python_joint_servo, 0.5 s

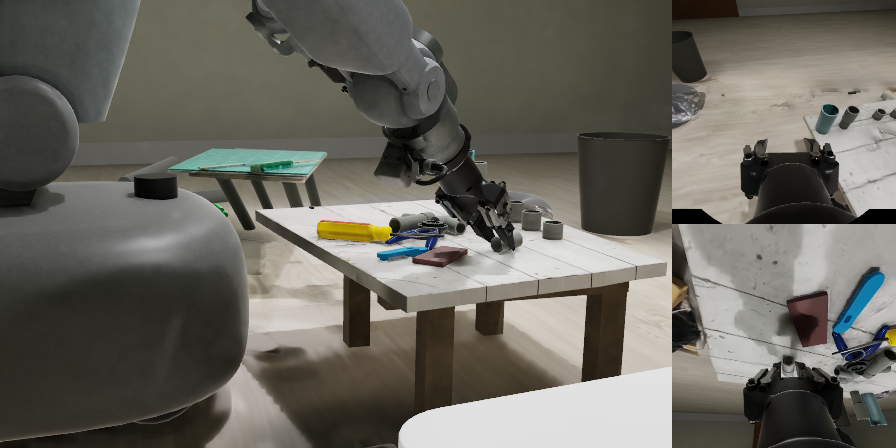R joints -15 28 -54 96 -110 10 -12, 525 -213 231, 62 34 -70, -48 88 0, 25. L joints 135 23 -68 -109 -104 2 -25, 546 303 347, 69 -12 -71, -17 -99 0, 65. Camera 46 -1171 459, 25 95 -19, 97 -26 0
right.servo_j([-0.262, 0.490, -0.950, 1.684, -1.913, 0.179, -0.209])
right.gripper.move(0.025)
left.servo_j([2.365, 0.400, -1.188, -1.894, -1.812, 0.029, -0.433])
left.gripper.move(0.065)

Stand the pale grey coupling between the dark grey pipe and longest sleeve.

right.servo_j([-0.245, 0.467, -0.938, 1.720, -1.899, 0.208, -0.212])
right.gripper.move(0.016)
left.gripper.move(0.066)
